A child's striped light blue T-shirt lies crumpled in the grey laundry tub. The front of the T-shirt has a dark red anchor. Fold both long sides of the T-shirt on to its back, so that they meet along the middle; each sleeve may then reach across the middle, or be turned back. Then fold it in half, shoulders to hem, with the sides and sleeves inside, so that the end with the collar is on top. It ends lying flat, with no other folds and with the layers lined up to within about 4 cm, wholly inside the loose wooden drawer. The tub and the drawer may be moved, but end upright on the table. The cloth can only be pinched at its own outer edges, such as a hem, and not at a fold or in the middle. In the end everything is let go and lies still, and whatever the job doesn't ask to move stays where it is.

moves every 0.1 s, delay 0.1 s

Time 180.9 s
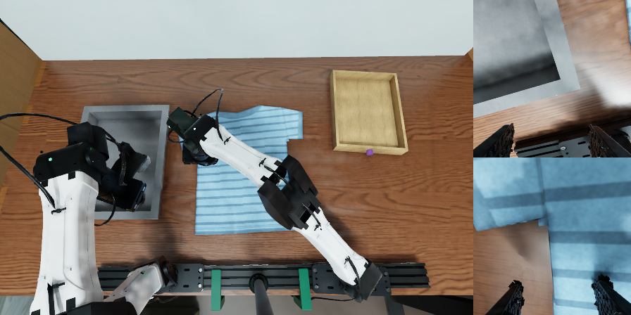C570 R467697322478597510597522506041 L435658282501600500595499468044

R508512499
R509513498
R509513498498500498500
R509513498498500497500
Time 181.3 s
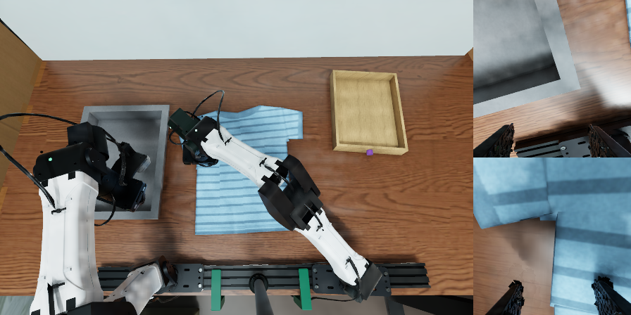C570 R466697322476596511597523506041 L435658282501600500595499468044

R509513498498500497460
R509513498497500497460
R508512498498500497484
R508510499499500497488
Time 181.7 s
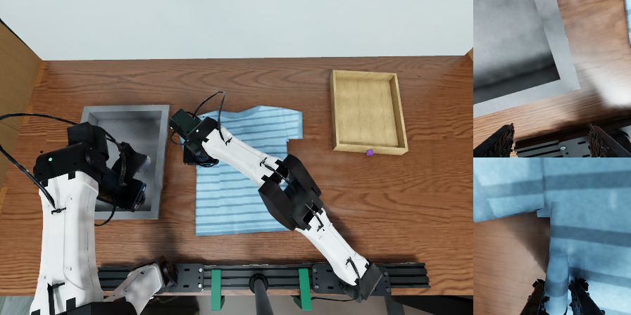C570 R466698322475596510597524506012 L435658282501600500595499468044

R508510499499500496488
R509510499499500496488
R509510500499500496490
R509510499499500496490
R509509499499500496490
R509510499499500496490
R509509499499500496490
R509509500499500496490
R509510500499500496490
R509509500499500496490
R510489500499500502490
R511468500498500509490
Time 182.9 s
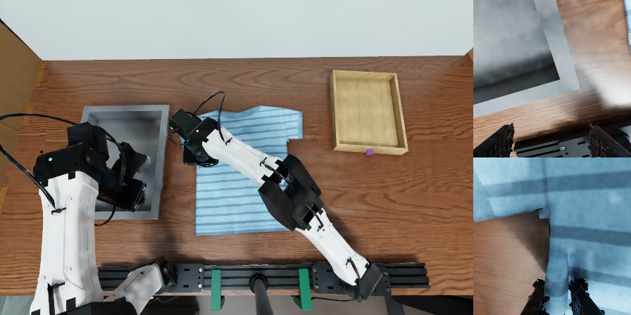C570 R467698321475596510597525506012 L435658282501600500595499468044

R514452501498500515490
R515435504500500521490
R515422506502500526490
R516418505502499528490
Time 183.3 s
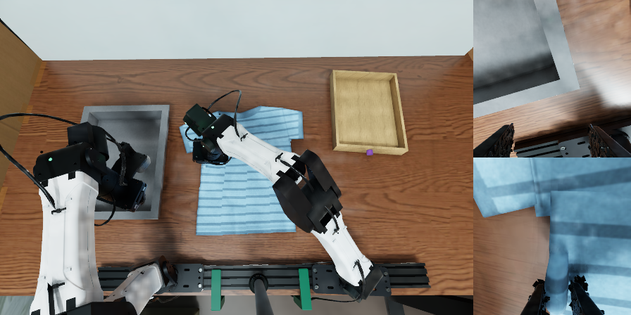C570 R473691321464593506593536503012 L435658282501600500595499468044

R522424503502498528490
R526432501501497528490
R531445498501497527490
R533453498501496526490
